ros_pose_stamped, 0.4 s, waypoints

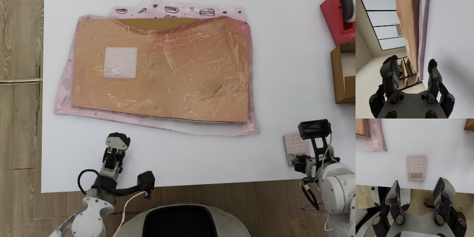R 309 -360 78, 43 3 -90, 6 -100 0, 89. L 377 139 71, 89 -31 -34, -32 11 -94, 72. Camera 231 -6 1131, 19 -1 -98, -7 -100 0
right_pose: {position: {x: 0.3087, y: -0.3597, z: 0.0779}, orientation: {x: -0.974, y: -0.027, z: -0.223, w: 0.008}}
right_gripper: {position: 0.0893}
left_pose: {position: {x: 0.3770, y: 0.1388, z: 0.0713}, orientation: {x: -0.475, y: 0.667, z: -0.470, w: 0.331}}
left_gripper: {position: 0.0724}

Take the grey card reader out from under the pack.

right_pose: {position: {x: 0.3096, y: -0.3611, z: 0.0799}, orientation: {x: -0.974, y: -0.026, z: -0.224, w: 0.007}}
right_gripper: {position: 0.0904}
left_pose: {position: {x: 0.3738, y: 0.1440, z: 0.0632}, orientation: {x: -0.481, y: 0.672, z: -0.459, w: 0.327}}
left_gripper: {position: 0.0732}
